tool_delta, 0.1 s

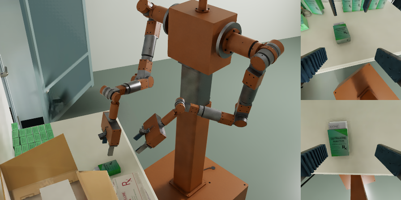R -212 1180 1311, -19 98 -9, -38 1 93, 88. L -63 1181 1333, -71 70 -10, -15 0 99, 88. Base. Camera 1303, 0 56 83, 100 0 0

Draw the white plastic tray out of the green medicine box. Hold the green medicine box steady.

R500500500 L500500500500500500500 B510499504
